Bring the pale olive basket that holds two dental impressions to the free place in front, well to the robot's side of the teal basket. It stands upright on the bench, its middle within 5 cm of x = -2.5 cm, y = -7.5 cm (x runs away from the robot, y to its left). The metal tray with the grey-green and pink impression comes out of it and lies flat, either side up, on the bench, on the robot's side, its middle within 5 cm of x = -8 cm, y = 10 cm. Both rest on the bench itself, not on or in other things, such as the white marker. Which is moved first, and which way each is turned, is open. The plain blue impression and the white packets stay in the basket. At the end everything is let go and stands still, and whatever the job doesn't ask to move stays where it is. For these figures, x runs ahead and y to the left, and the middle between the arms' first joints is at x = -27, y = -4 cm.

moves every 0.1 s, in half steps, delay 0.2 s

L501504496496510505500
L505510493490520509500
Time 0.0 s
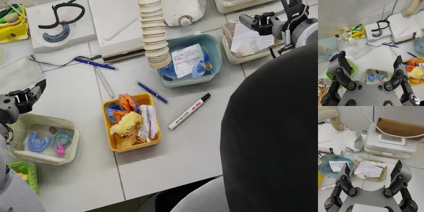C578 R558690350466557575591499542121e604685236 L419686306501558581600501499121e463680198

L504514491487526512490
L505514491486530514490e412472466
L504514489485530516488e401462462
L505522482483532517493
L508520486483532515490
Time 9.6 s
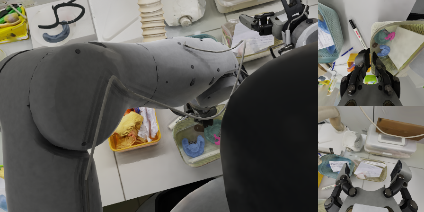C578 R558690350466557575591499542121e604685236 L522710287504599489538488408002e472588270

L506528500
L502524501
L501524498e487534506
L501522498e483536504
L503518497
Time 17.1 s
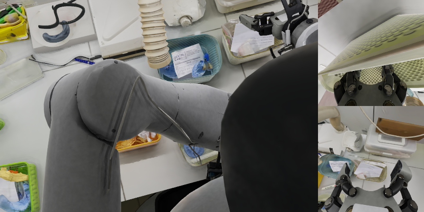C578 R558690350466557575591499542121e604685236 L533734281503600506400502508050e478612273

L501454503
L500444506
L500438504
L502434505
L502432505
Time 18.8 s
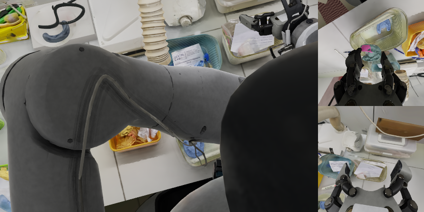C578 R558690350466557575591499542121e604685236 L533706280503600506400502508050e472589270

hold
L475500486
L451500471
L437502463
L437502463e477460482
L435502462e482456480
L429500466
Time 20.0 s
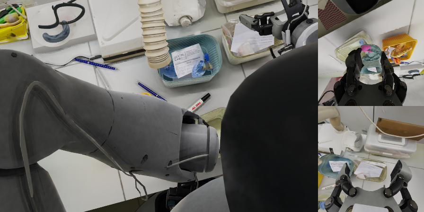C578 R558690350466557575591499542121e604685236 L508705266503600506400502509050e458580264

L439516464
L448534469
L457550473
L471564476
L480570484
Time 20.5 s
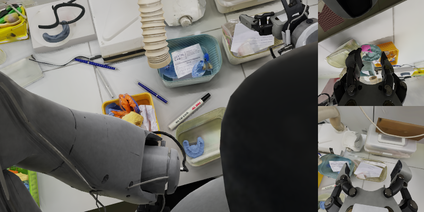C578 R558690350466557575591499542121e604685236 L494710258503600507400502509050e450580262

L491546490
L495538490
L498542495
L497544492
L498530493
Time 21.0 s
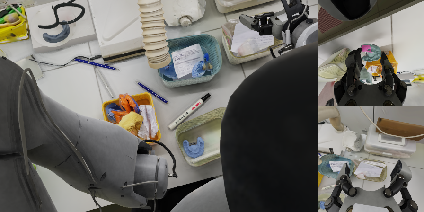C578 R558690350466557575591499542121e604685236 L490723256503600507400502508050e450591266

L500524496
L501524496e497526503
L501522496e495526502
L500520496
L501518498
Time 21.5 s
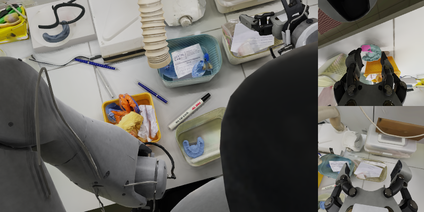C578 R558690350466557575591499542121e604685236 L489730255502600506400502509050e451599268

L499516497
L501516498
L501514498
L501508496
L501504496
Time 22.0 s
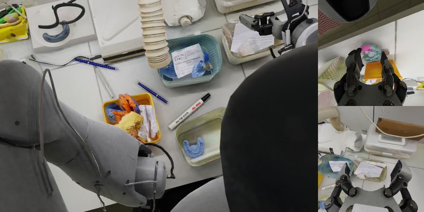C578 R558690350466557575591499542121e604685236 L489734256502600506400502508050e451602268

hold
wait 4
L501500498498500499517
L501500498498500499517
L501500498500500500514
hold
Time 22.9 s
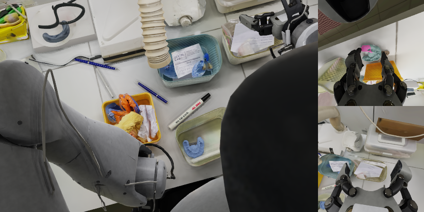C578 R558690350466557575591499542121e604685236 L489734255503600506400502508057e451603268

hold
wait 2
L500472500
L500446500
L500432506
L500430506
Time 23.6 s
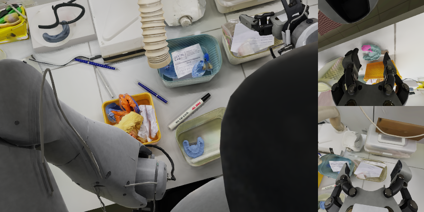C578 R558690350466557575591499542121e604685236 L489731254502600505400502509065e450600268

L500428506
L501428509
L501430509
L501432509
L500460506e480468473
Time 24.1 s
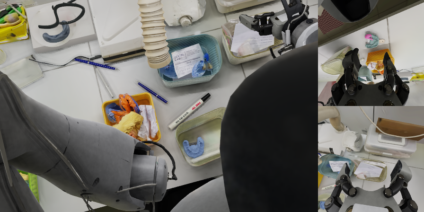C578 R558690350466557575591499542121e604685236 L489714254502600505400502508065e447584262

L502486507e485492488
hold
hold
hold
hold
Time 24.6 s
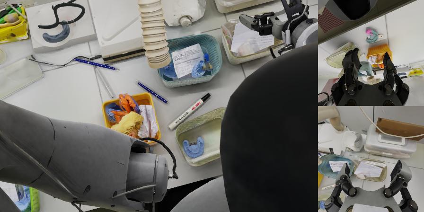C578 R558690350466557575591499542121e604685236 L489707255502600506400502509065e445577258

hold
hold
hold
hold
hold
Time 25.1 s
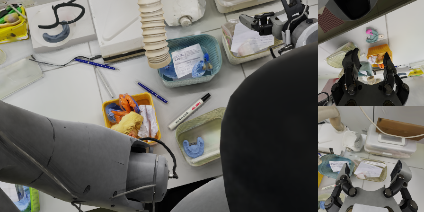C578 R558690350466557575591499542121e604685236 L490707255503600506400502508065e445578258

hold
hold
hold
hold
hold
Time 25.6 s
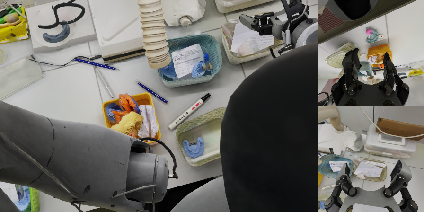C578 R558690350466557575591499542121e604685236 L490707255503600506400502508065e445578258

done
